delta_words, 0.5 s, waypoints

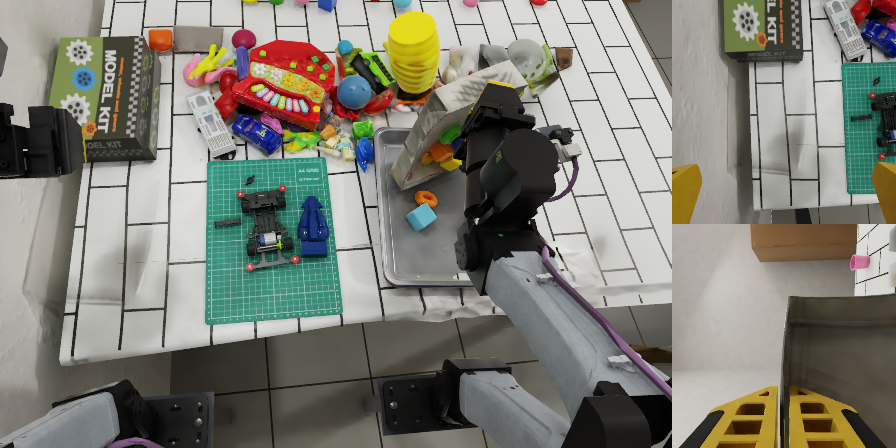R 248 439 392, 18 0 98, -3 100 1, 2. L -296 390 241, -5 88 47, 100 1 9, 93. Camera 695, 7 92 39, 100 -8 0

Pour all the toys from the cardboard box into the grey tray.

R right 54 up 16 near 60 tipaway 24 cw 12 tipleft 16 close 1 L right 0
